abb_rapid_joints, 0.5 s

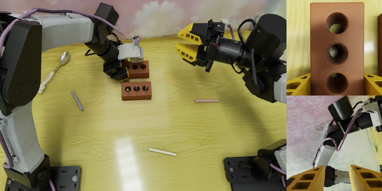R joints 19 75 31 41 -50 104, 287 -74 245, 36 93 -3, -27 7 -96, 30. L joints -25 117 78 -38 23 61, 352 75 32, 1 -44 -90, -100 -3 0, 52. Camera -44 45 634, 43 -4 -90, -5 -100 2
T_ROB_R: MoveAbsJ [19.2,75.0,31.0,41.1,-50.0,103.9], vmax, fine, tool0;
T_ROB_R: g_MoveTo 29.8;
T_ROB_L: MoveAbsJ [-24.8,117.0,78.2,-38.5,23.4,61.1], vmax, fine, tool0;
T_ROB_L: g_MoveTo 52.4;

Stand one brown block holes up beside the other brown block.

T_ROB_L: MoveAbsJ [-24.8,117.2,78.2,-38.4,23.5,61.1], vmax, fine, tool0;
T_ROB_L: g_MoveTo 67.6;
